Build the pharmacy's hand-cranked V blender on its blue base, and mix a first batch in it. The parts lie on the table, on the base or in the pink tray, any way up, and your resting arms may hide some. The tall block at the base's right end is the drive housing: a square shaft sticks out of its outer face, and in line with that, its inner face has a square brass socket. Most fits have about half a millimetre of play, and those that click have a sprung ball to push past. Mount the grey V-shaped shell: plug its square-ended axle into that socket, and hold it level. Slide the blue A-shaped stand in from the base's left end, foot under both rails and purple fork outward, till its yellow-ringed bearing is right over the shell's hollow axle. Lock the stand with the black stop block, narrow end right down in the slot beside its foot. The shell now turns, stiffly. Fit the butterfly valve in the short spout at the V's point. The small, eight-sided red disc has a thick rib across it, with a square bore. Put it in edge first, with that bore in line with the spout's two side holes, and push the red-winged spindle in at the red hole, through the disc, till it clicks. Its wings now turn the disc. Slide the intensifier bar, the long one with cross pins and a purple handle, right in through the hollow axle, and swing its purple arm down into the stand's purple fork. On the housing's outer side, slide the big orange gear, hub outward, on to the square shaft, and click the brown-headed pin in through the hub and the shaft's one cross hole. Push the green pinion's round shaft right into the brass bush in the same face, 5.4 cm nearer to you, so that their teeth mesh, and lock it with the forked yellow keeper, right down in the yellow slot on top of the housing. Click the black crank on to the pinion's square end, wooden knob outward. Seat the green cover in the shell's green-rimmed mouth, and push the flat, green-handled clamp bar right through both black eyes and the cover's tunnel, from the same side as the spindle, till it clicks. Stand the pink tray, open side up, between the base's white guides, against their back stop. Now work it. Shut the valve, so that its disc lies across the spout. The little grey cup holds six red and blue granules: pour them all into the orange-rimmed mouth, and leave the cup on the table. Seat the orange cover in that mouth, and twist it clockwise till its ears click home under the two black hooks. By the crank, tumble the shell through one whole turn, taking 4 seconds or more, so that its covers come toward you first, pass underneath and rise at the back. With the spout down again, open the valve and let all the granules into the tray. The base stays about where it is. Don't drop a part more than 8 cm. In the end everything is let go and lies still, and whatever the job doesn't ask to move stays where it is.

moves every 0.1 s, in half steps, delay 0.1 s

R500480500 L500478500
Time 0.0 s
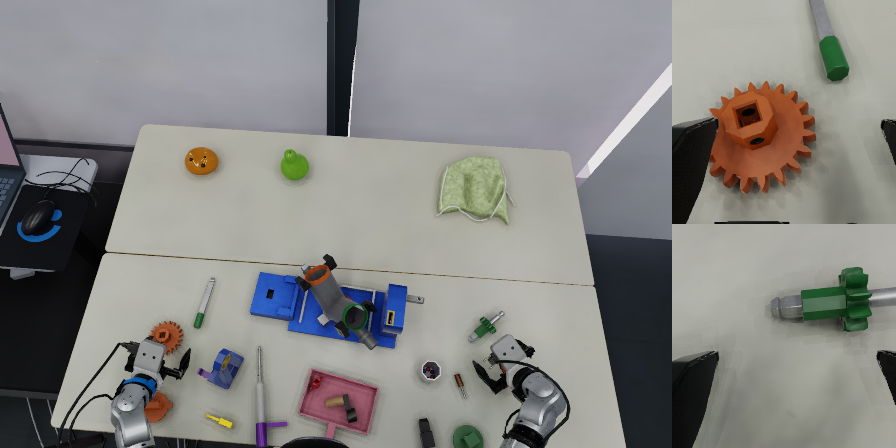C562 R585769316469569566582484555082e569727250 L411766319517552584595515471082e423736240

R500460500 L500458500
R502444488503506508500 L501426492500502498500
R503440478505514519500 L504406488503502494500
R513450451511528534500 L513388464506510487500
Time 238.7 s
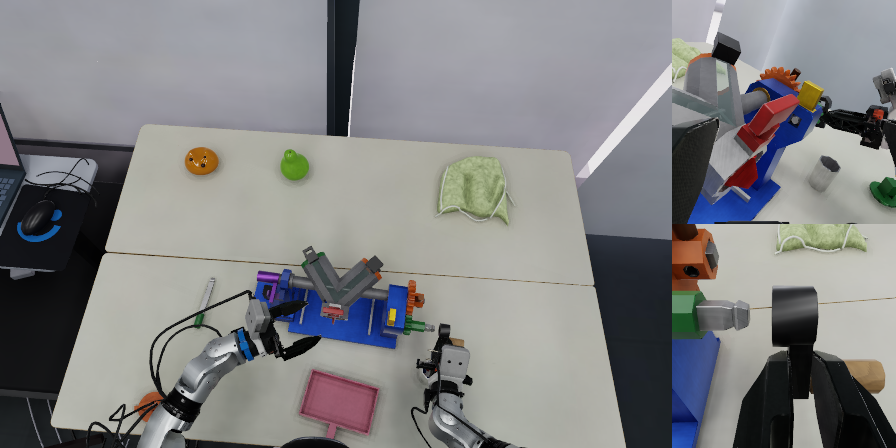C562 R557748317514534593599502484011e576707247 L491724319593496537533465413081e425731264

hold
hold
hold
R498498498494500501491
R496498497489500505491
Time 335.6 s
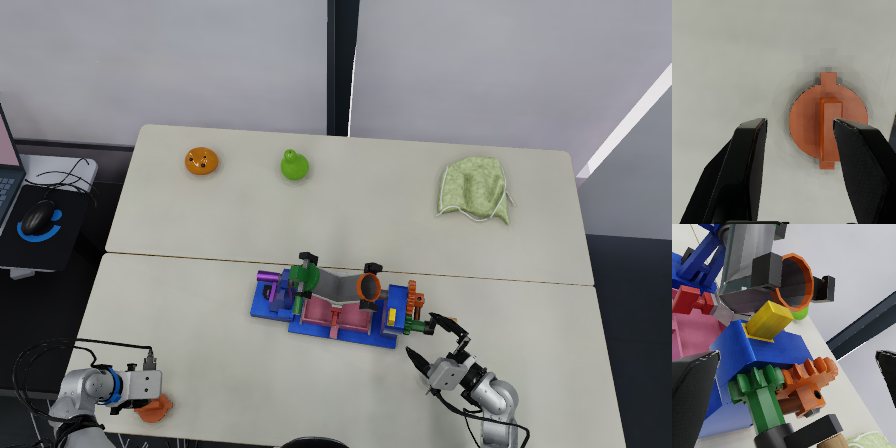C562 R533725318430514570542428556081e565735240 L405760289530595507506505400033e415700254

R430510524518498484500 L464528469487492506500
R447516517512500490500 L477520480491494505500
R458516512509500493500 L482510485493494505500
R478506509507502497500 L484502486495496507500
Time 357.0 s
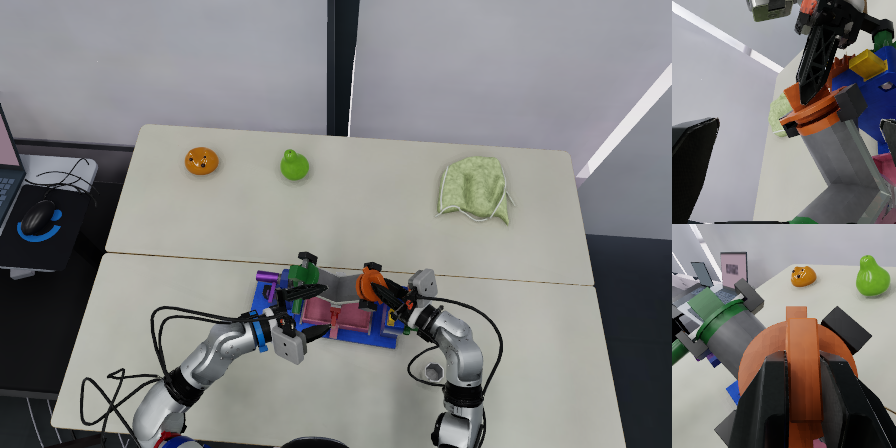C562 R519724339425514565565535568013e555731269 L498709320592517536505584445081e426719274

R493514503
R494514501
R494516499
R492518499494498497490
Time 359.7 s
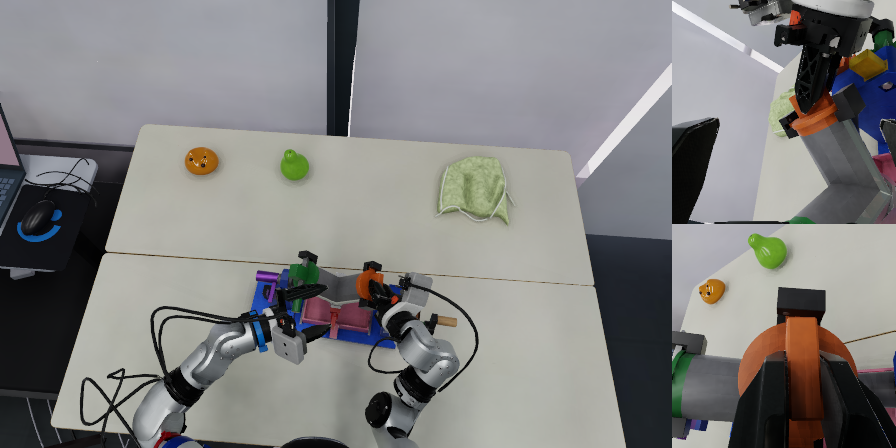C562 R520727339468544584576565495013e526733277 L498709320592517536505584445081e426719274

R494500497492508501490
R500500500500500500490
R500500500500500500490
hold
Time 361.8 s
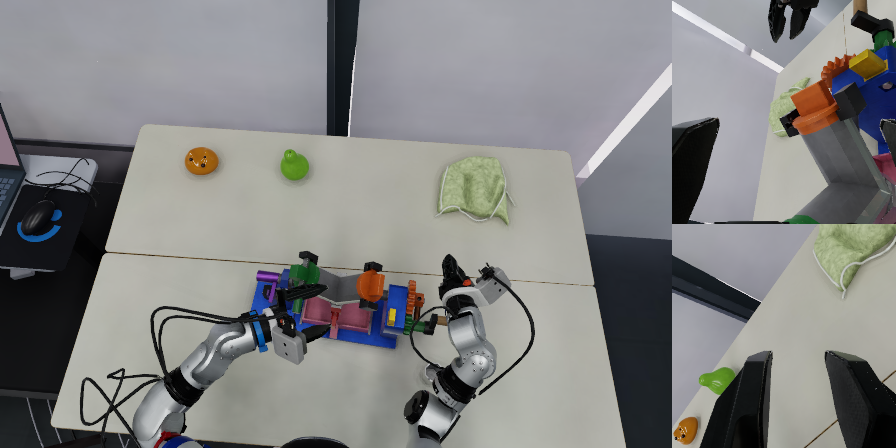C562 R569720347518530594556575465029e546731274 L498709320592517536505584445081e426719274

R645436473541544457510
R631416458543538442506
R621398449545532430500
R587386442541522415500
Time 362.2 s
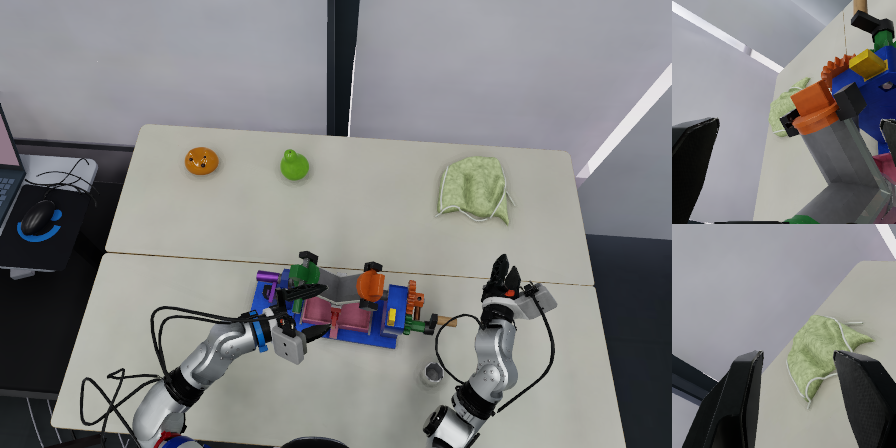C562 R590711342541503591569565467037e554733268 L498709320592517536505584445081e426719274

R557380440536514406500
R514392445527504399500
R485400449521496396500
R453428459511488396500
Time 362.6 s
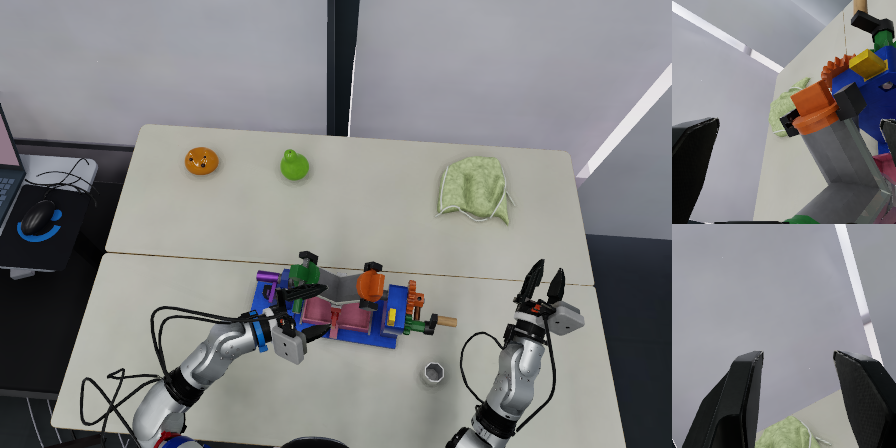C562 R596694334534467588593523473037e562732259 L498709320592517536505584445081e426719274

R436444465505484398500
R421478472494478400500
R415496476490476400500
R413528475482472402500
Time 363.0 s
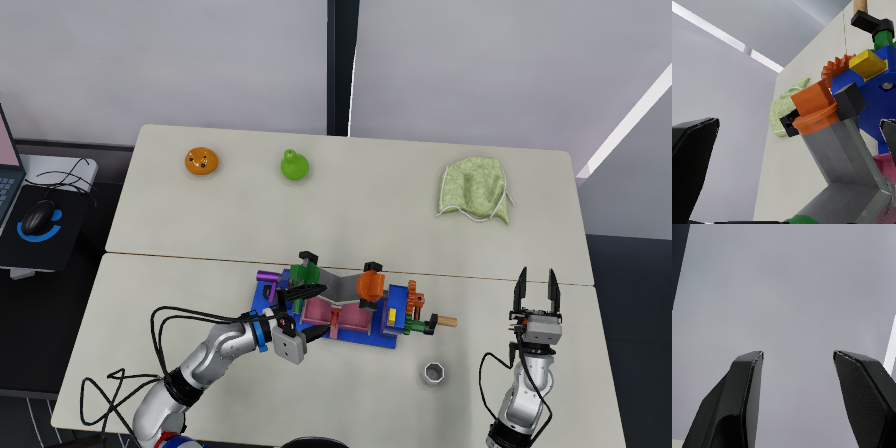C562 R583690330497460592593466488037e567730250 L498709320592517536505584445081e426719274

R413548475477470406500
R423572471471468409500
R432586468468468413500
R451592465469472423500
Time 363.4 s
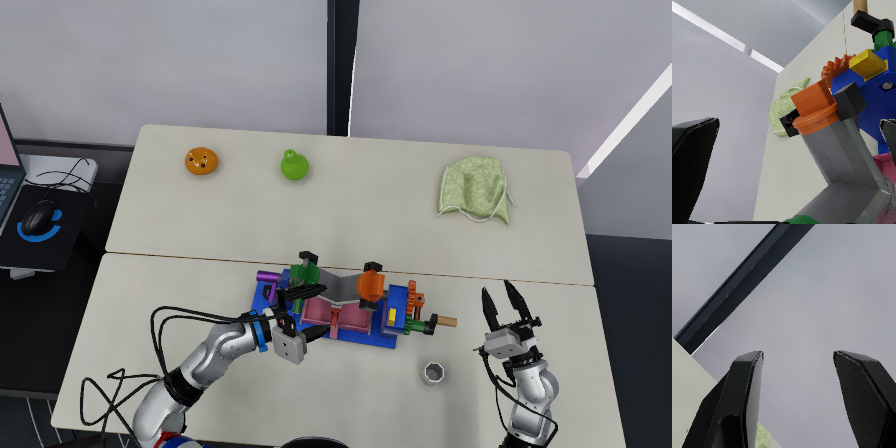C562 R565705326458493591557421520037e571726243 L498709320592517536505584445081e426719274

R463590462470474431500
R479580463474478442500
R491572464477482448500
R501562468480486457500
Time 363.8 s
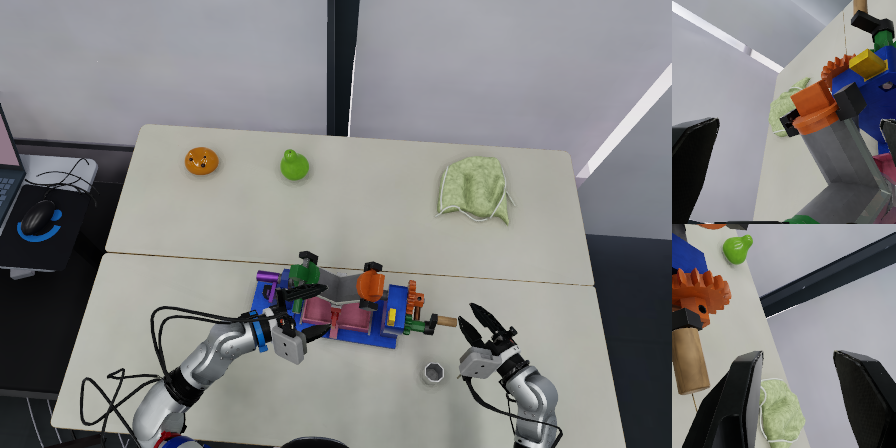C562 R559721320447524581524413542037e573723240 L498709320592517536505584445081e426719274

R506552473483488463500
R509538479488492472500
R512530484493496479500
R513512492498500488500
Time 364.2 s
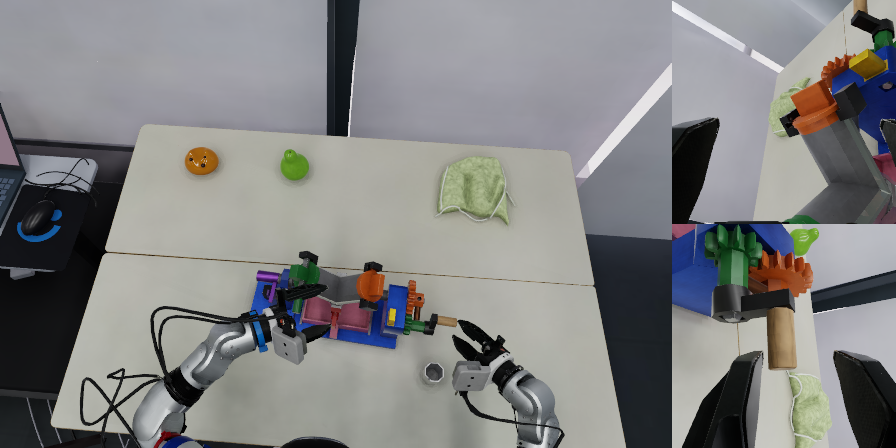C562 R557730316446538575509414551037e573722238 L498709320592517536505584445081e426719274

R514498498501504492500
R516490500503504496500
R516486502505506497500
R516486502505504497500
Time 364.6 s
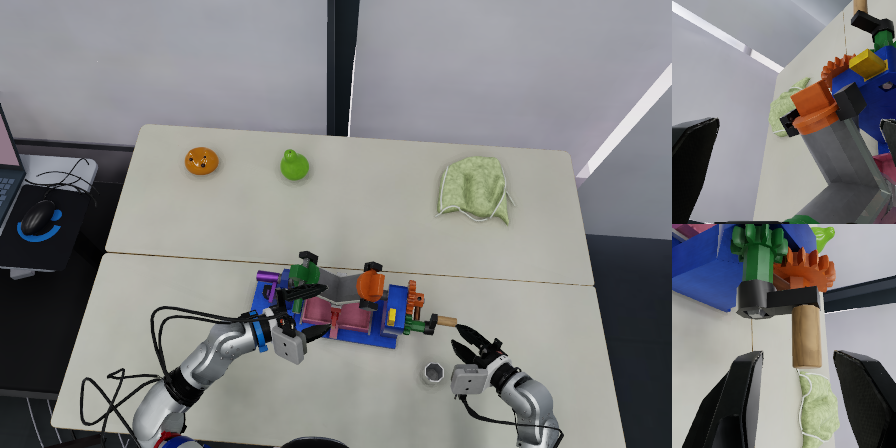C562 R557731316446540574507415552037e573722238 L498709320592517536505584445081e426719274

R516484502505504497500
R514486502505504497500
R508490501
R504496501
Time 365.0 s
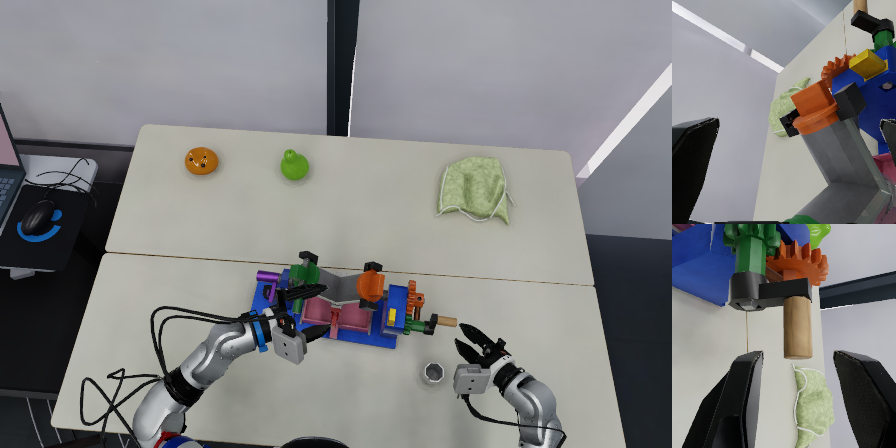C562 R559730316448540576507414550037e573722238 L498709320592517536505584445081e426719274

hold
hold
R492506515
R482512528
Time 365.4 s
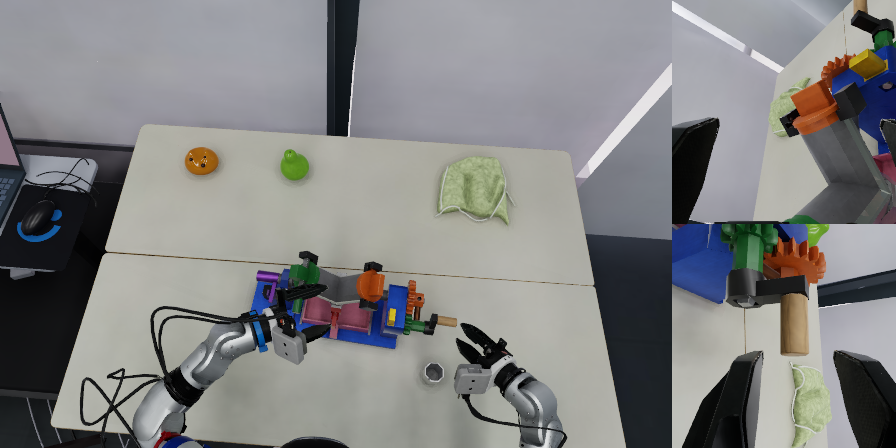C562 R559729316448539576507413549037e573722239 L498709320592517536505584445081e426719274

R477520535
R480528529
R482524524
R485520518
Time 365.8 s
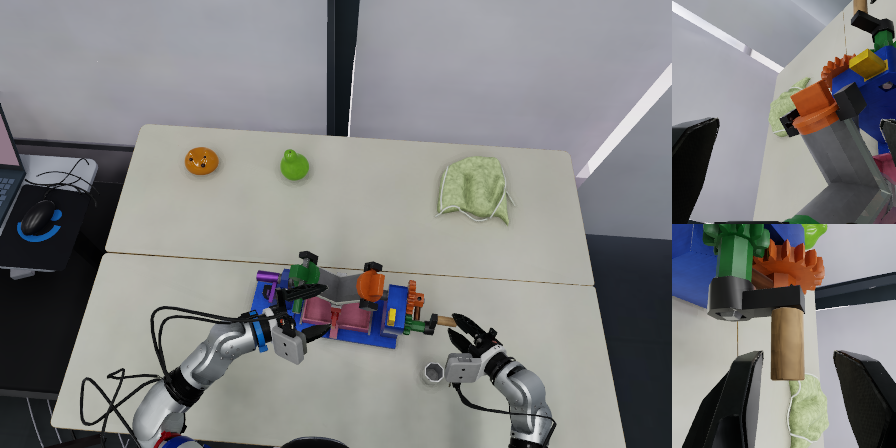C562 R555731322448539576507413549037e572723242 L498709320592517536505584445081e426719274

R492512511498500502463
R495508503498500502463
R498504502498500502477
R496502501500500502484
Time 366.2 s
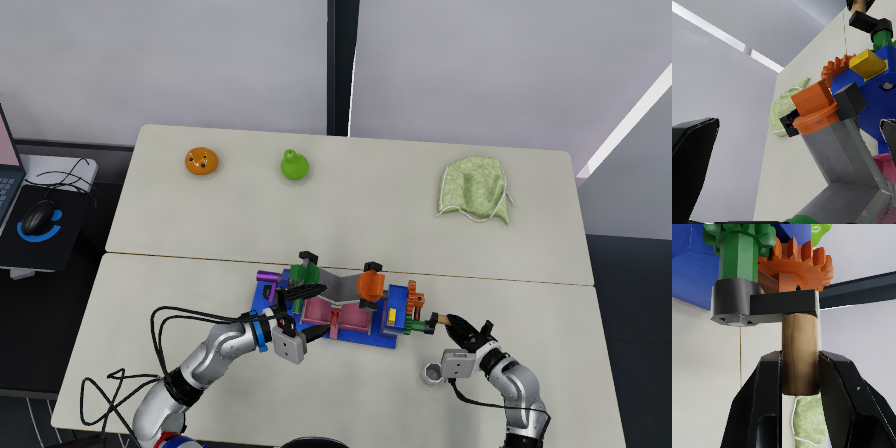C562 R555733323449540576507414550017e572724244 L498709320592517536505584445081e426719274

R496502499500500502484
R496502499500498500484
R496500499
hold
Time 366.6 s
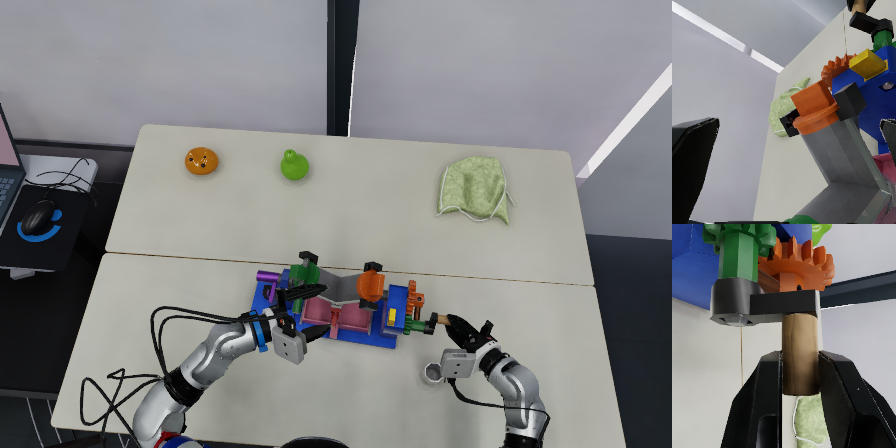C562 R555733323449540576507414550017e572724244 L498709320592517536505584445081e426719274

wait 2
R499502506
R501502510
R504510517
R505516521
R505528523
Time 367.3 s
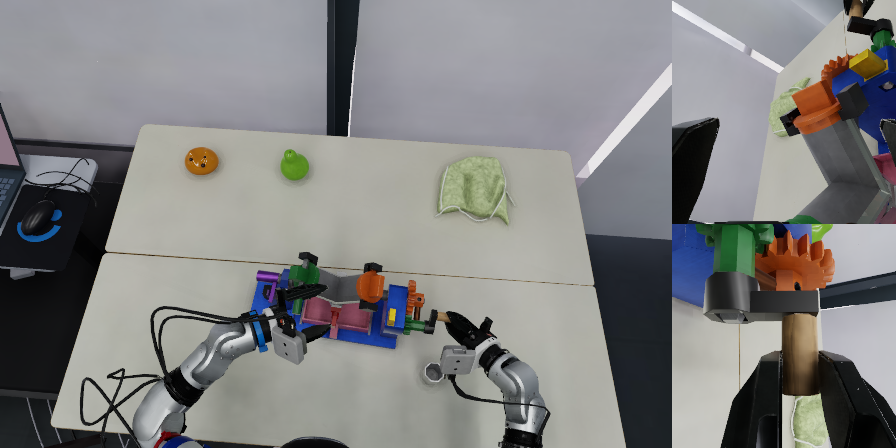C562 R555734326448540576506414550017e571724247 L498709320592517536505584445081e426719274

R505536521
R504544515
R503548507
R501550494
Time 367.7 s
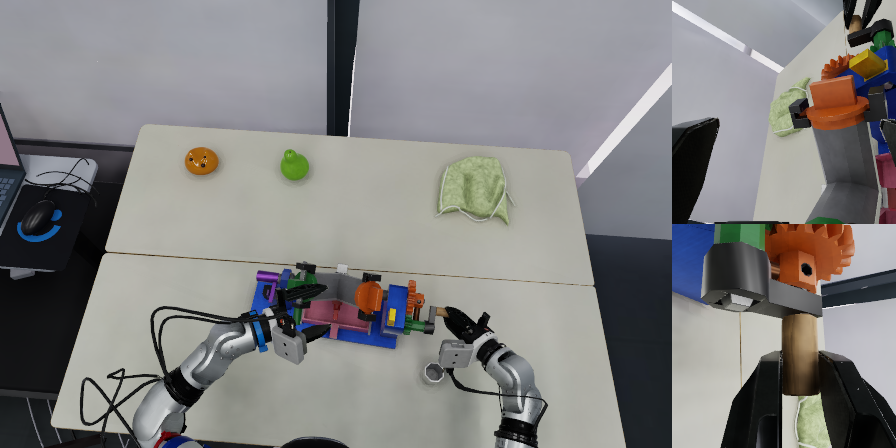C562 R556739329448538576508413549017e570726250 L498709320592517536505584445081e426719274

R498550486
R497544475
R494542469
R493530465
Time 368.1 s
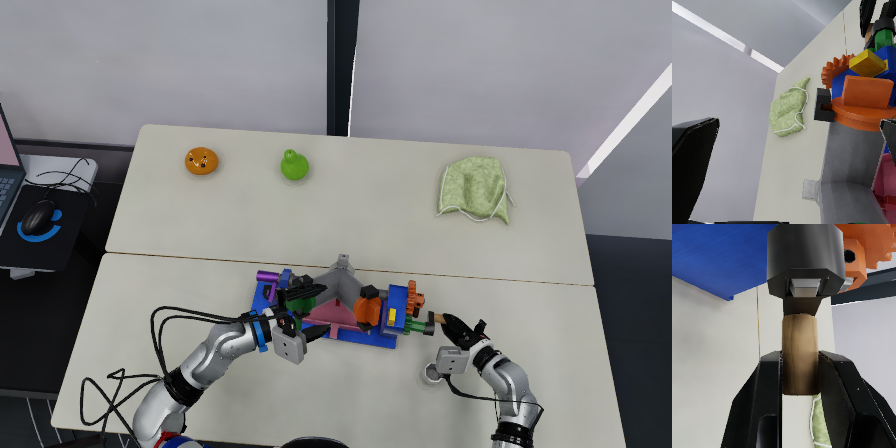C562 R555747326448540576507414550017e569728247 L498709320592517536506584445081e426719274

R491516462
R492504460
R492496460
R493486463
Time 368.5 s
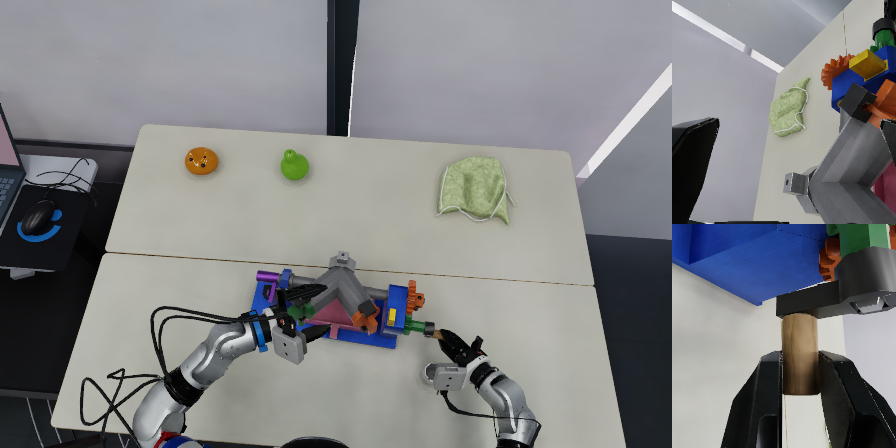C562 R554749318449540576507414550017e569729239 L498709320592517536506584445081e426719274

R493478465
R492470469
R494464473
R496458483
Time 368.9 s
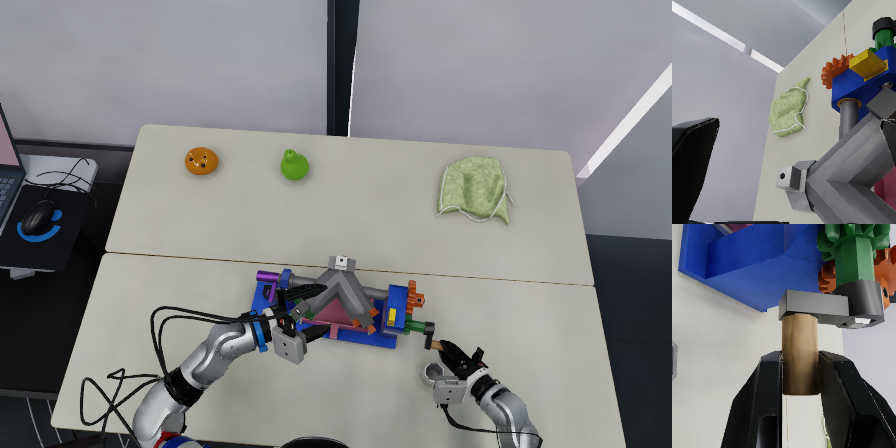C562 R553746313449540576507414550017e570727234 L498709320592517536506584445081e426719274

R497454490
R500452500
R501450508
R503454519e506492517
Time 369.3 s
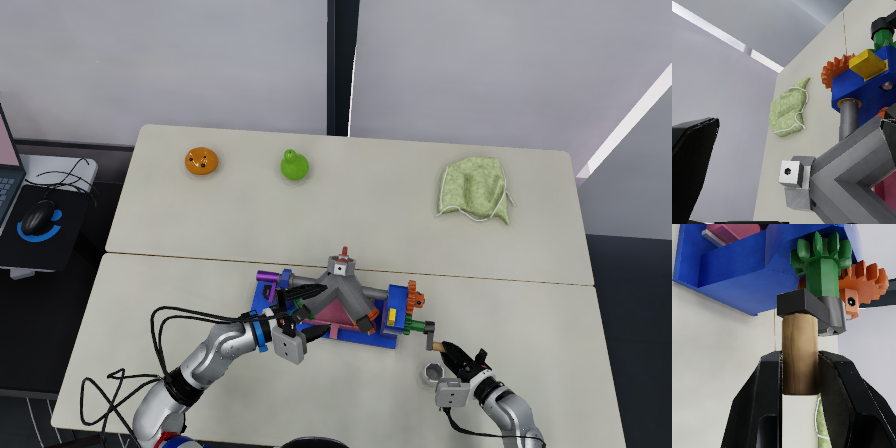C562 R553739312449542575505414551017e572724233 L498709320592517536506584445081e426719274

R504456527e504496525
R507462533
R507476535
R509492536
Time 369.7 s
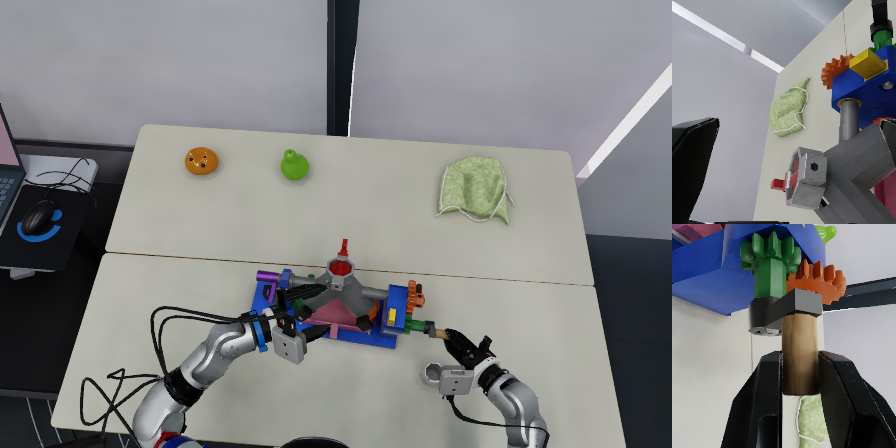C562 R553733318449540576505413549017e573723238 L498709320592517536506584445081e426719274

R508500540
R509510538
R509518538
R508528531
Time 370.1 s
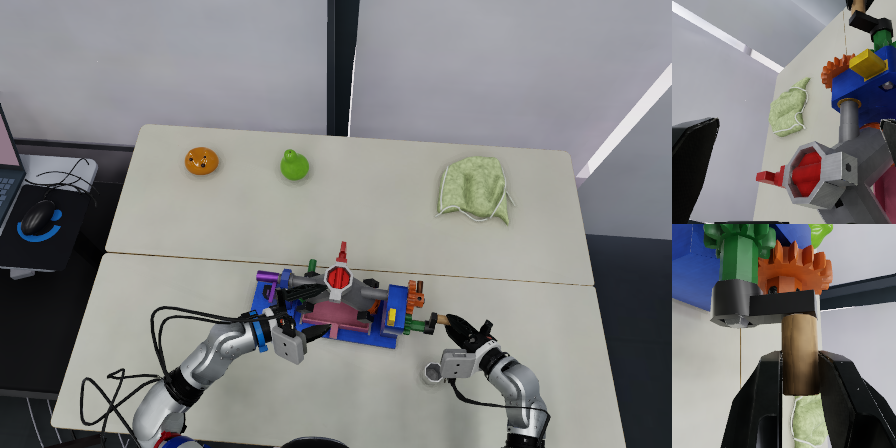C562 R555733325448540576506414550017e572723245 L498709320592517536506584445081e426719274

R506534527
R505540519
R504546513
R502548502
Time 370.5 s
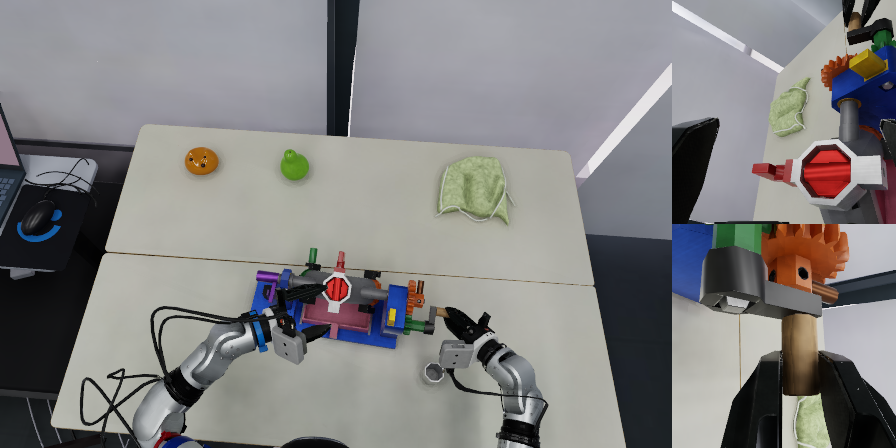C562 R555738329448539576507413549017e570725249 L498709320592517536506584445081e426719274

R501550494
R498548484
R496548473
R493542465494500497490
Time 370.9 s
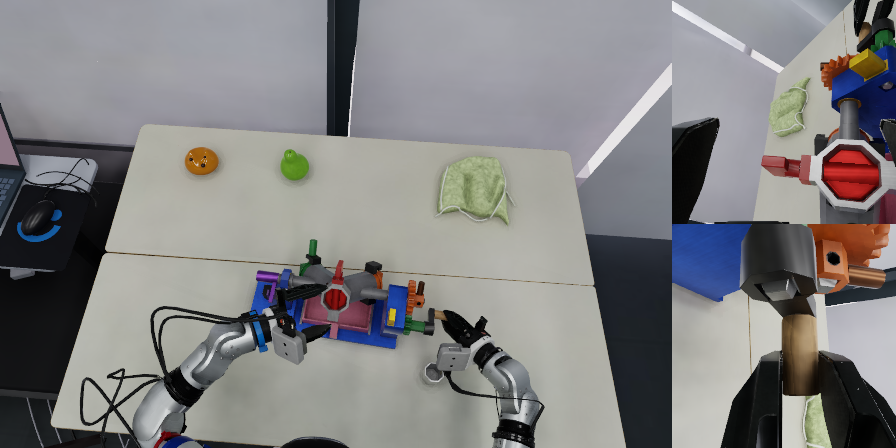C562 R555745327449538577508413549017e569727248 L498709320592517536506584445081e426719274

R492530460
R492514460
R492506460
R492494460
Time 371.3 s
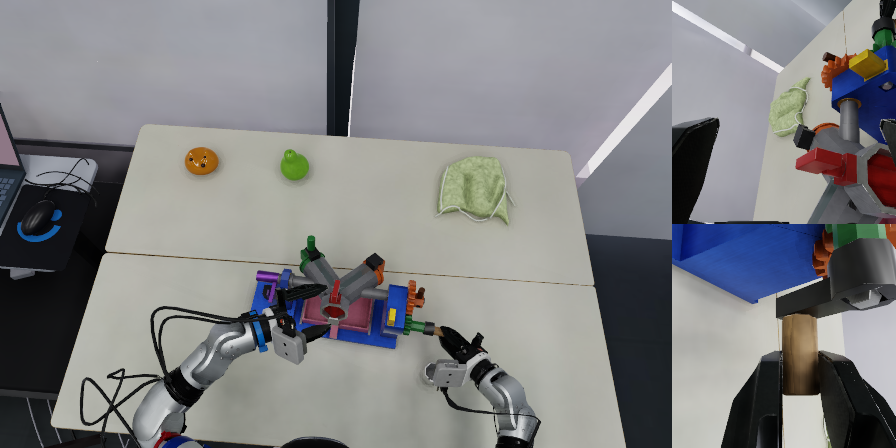C562 R554749320449540576508414550017e570729241 L498709320592517536506584445081e426719274

R492486460
R493476465
R494470469
R495462477
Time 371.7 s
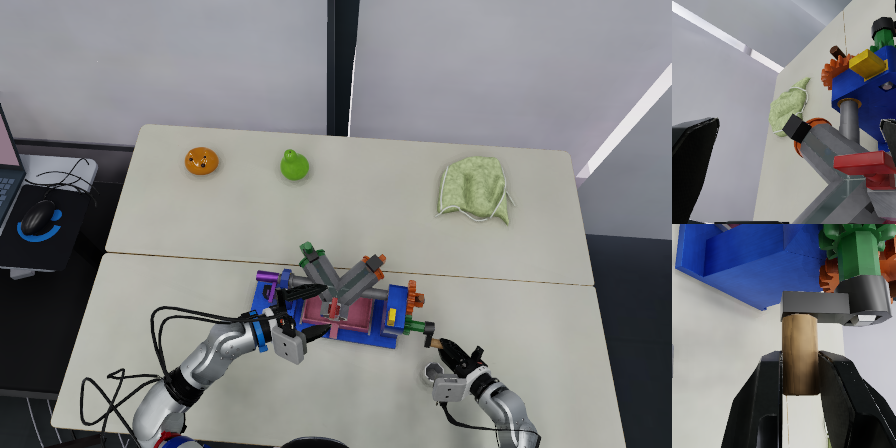C562 R553747314449540576507414550017e570727235 L498709320592517536506584445081e426719274

R496458483
R499454494
R500452502
R502452512
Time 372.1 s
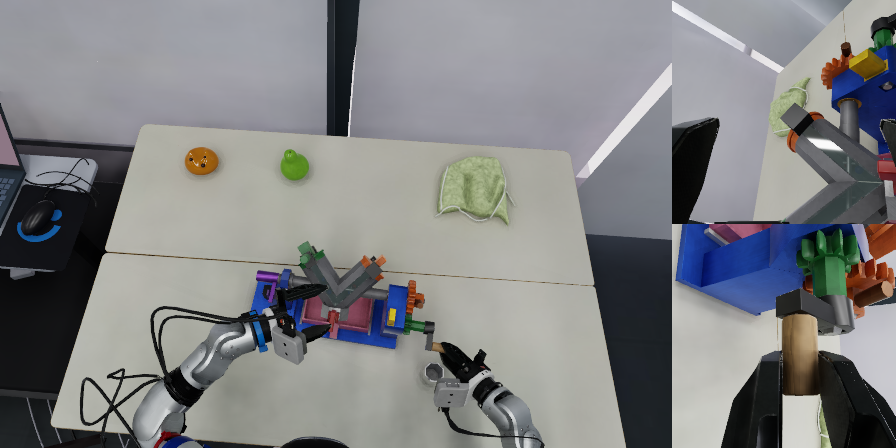C562 R553741312449542575505415552017e572724232 L498709320592517536506584445081e426719274

R503450521
R506456531
R507462537506502503490
R509480538
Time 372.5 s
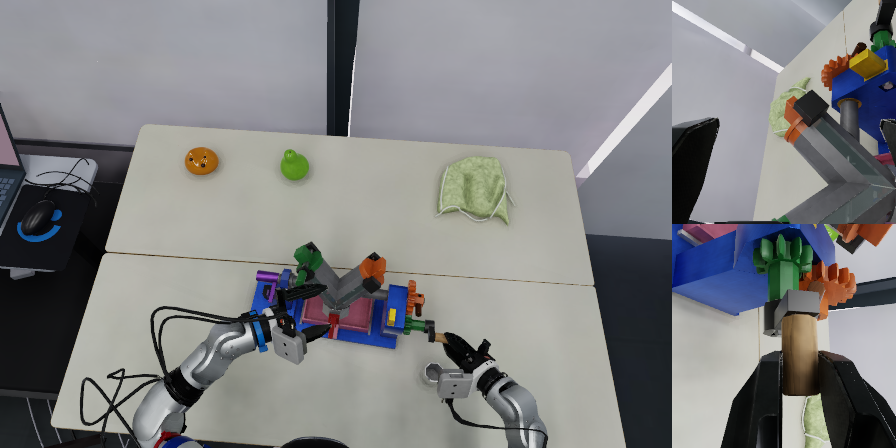C562 R553733318449540576505413549017e573721237 L498709320592517536506584445081e426719274

R509494536
R509502536
R510510532
R506512525
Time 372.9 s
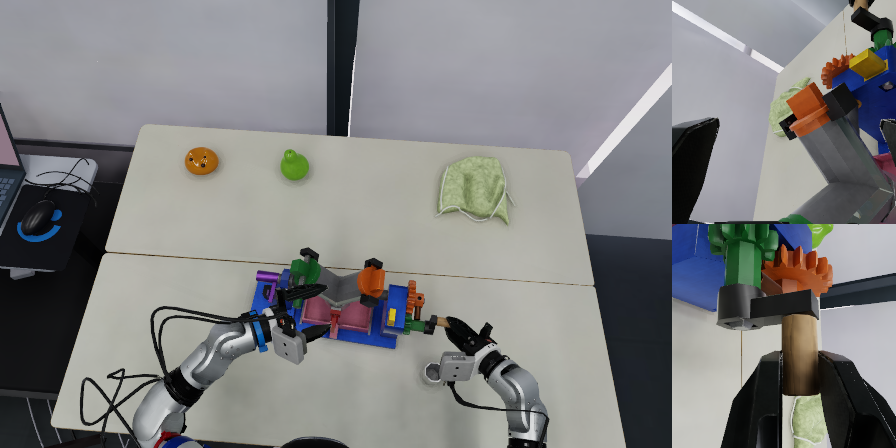C562 R554732323449540576506414550017e573721243 L498709320592517536506584445081e426719274

R505514519
R503510510
R501506504
hold
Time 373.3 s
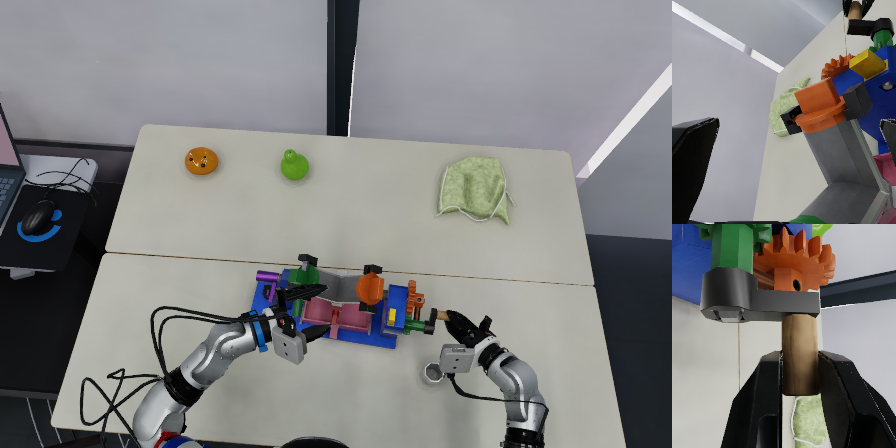C562 R555734325449540576506414550017e573722246 L498709320592517536506584445081e426719274

hold
hold
hold
hold
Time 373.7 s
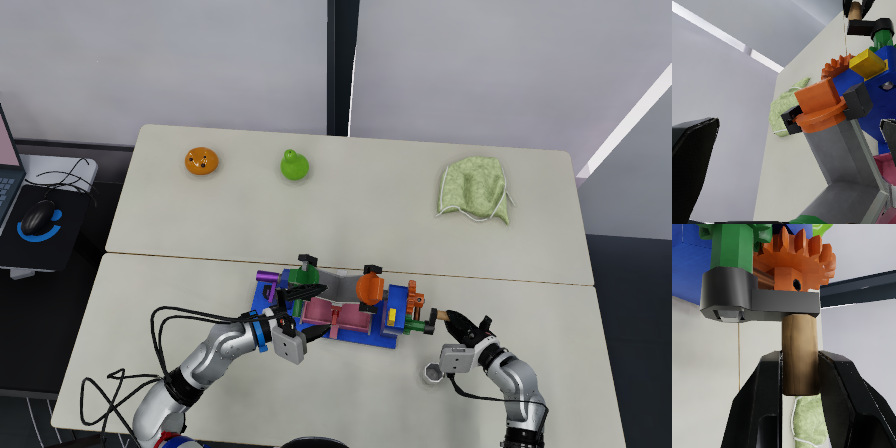C562 R555734325449540576506414550017e573722245 L498709320592517536506584445081e426719274

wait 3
R501498496
R499494494
R497492490
R496490485
R496488483
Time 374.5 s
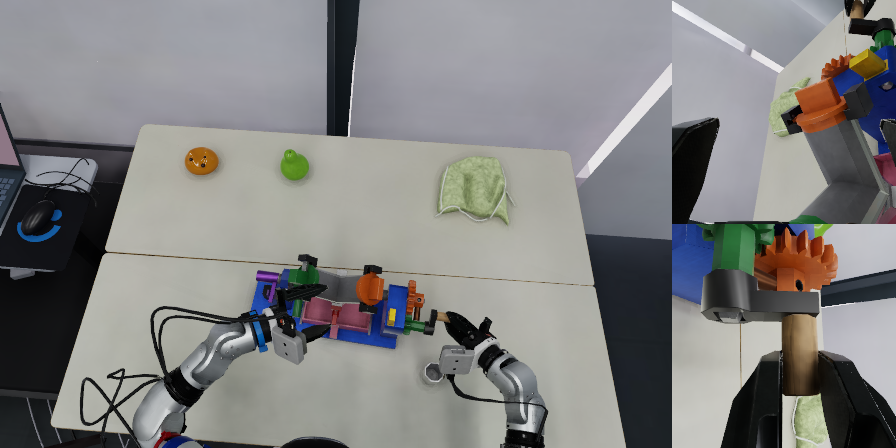C562 R555734324449541576507414550017e573722244 L498709320592517536506584445081e426719274

R495488481
R496492483
R496492487
R497494492
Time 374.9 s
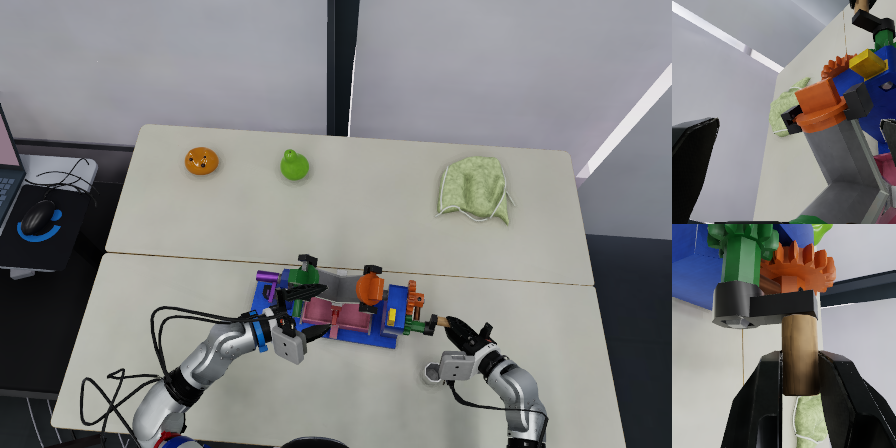C562 R554733322450540576507414550017e573721241 L498709320592517536506584445081e426719274

R499494496
R499496496
R498496498
R498496498
hold
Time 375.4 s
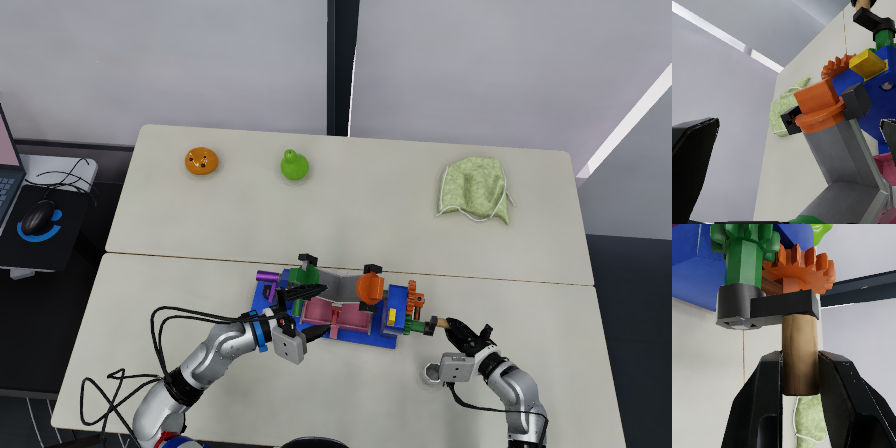C562 R554733321450540576507414550017e573721241 L498709320592517536506584445081e426719274

hold
hold
hold
R500498500500500500516 L502484500497492493500
R500498500500500500516 L502470500494484485500
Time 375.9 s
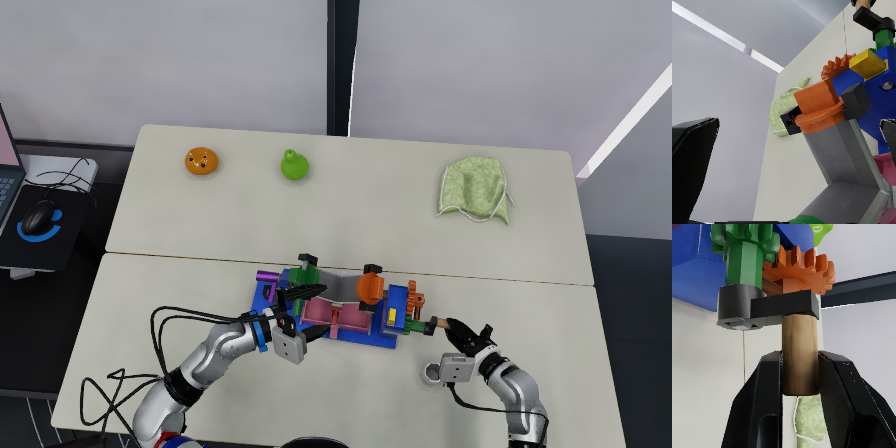C562 R554732321449540576507414550018e573721241 L498709320591517537506584445081e426720273

R500498500500500500513 L502484500486470472460
R506502501 L502504500481462461460
R506492485 L504534501478456456461
R507482467 L504544499480456457481
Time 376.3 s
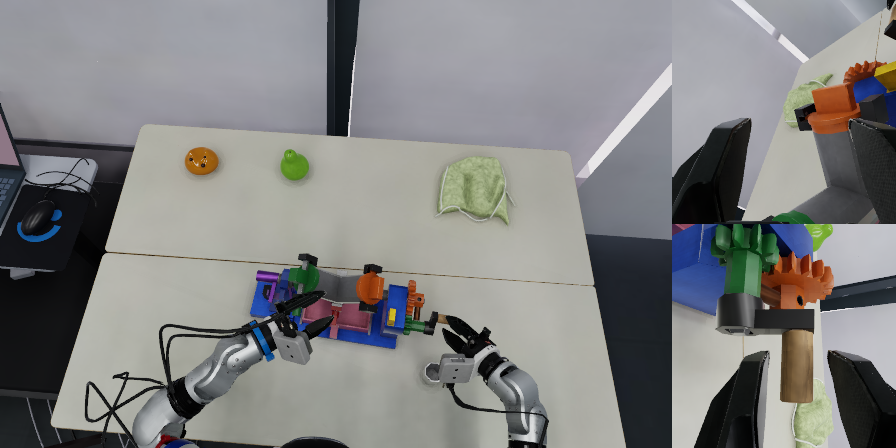C562 R554732320449541576506414551031e574720240 L498709320584504555535574442038e426725271

R482472459497490493500 L504560499480454457492
R457468461494478487500 L502572500480452457500
R437500461491466480500 L502588500481446453500
R428536455487460478500 L502600498479444450500
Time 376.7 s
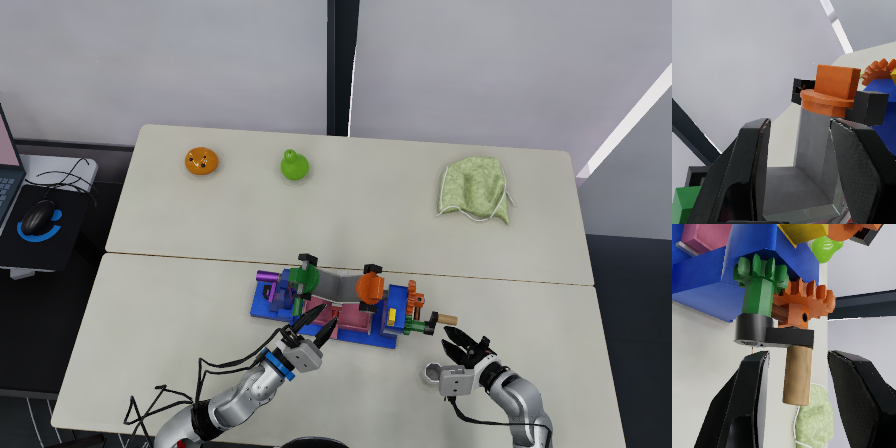C562 R549729313445547569495416554031e575717236 L499721321563492578570549449030e434739264

R434560454487460480540 L505608497479446452500
R444568455487462478540 L507608495482450455500
R459566462490470484538 L509602491487460462500
R468564467492476487519 L512596490489468466500
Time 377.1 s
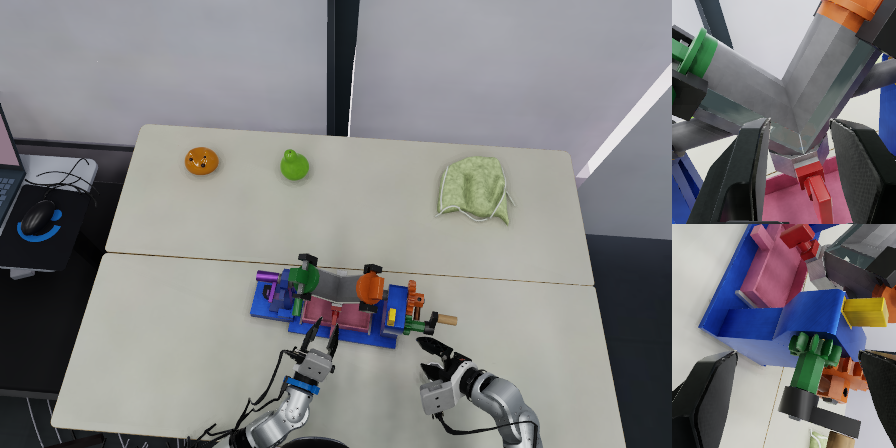C562 R538738306437557552474421555074e575717237 L498741322530491595594520472030e446750254

R479556477493484491508 L514582488494480475500
R486548486497490493500 L516572488495486479500
R493532493498496498500 L516556486498494488500
R498520498 L518544486499498492500
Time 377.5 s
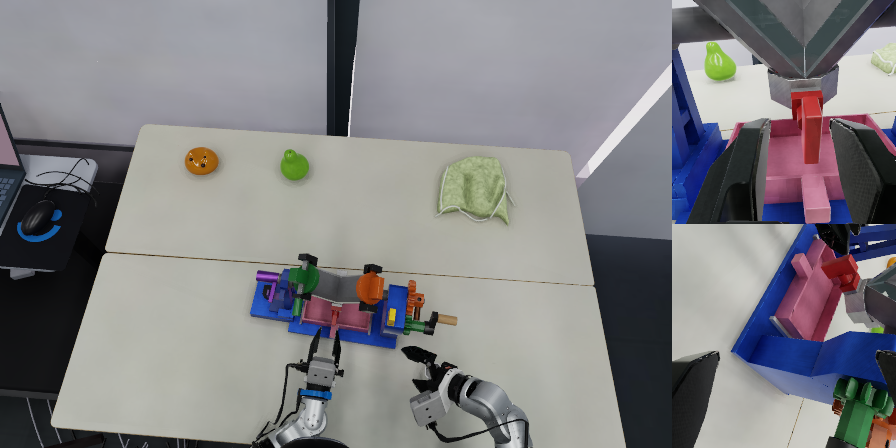C562 R535745303435561546467423555081e574719237 L497755322515493599599508485030e453753249

R500510498 L518522486501504496500
R500508498 L520506487503506496500
R500506498 L522492487503508496500
R500506500 L522492487503508496500
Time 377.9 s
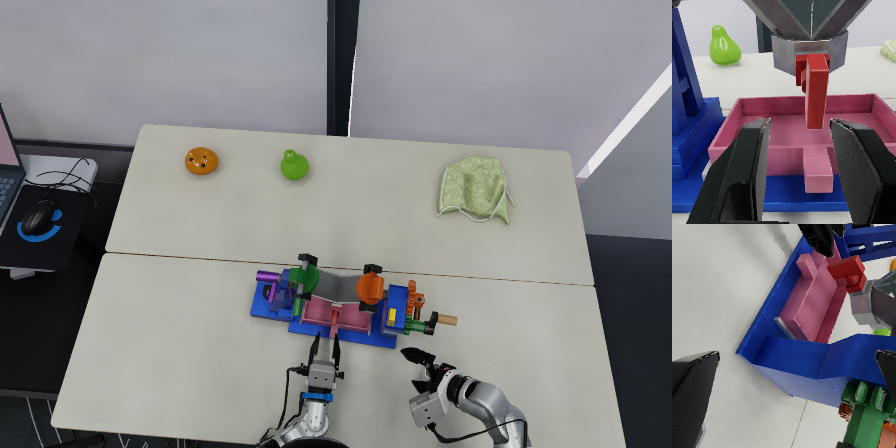C562 R535746303436561546467423555081e574720237 L496759322513494599599507487030e455753249

R500506500 L522490487503508496500
R500504500 L522492487503506496500
L520492489502506498500
L511496492
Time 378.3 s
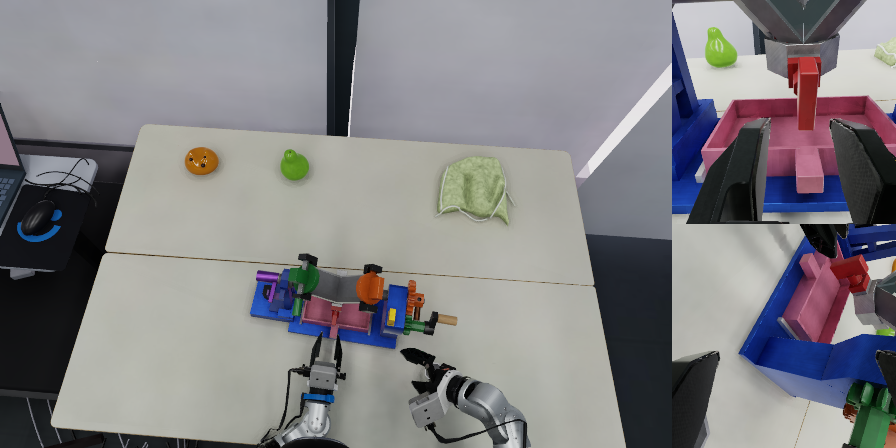C562 R535747303436561546467424555081e574720237 L499758321516493598599506485030e455753249

L505498497
hold
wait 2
L501500518
L505498537502498498500
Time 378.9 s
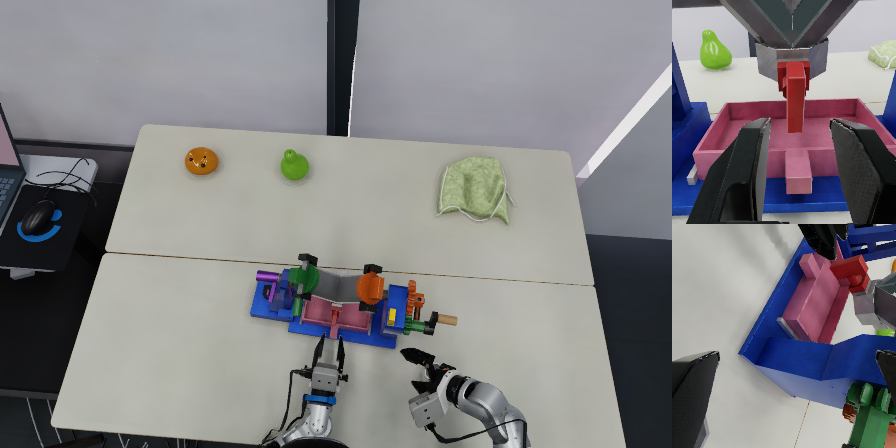C562 R535746303436561546467424555081e574720237 L499758321516492598599507484030e456753250

L506500545
L502502541
L497504532
L498502526
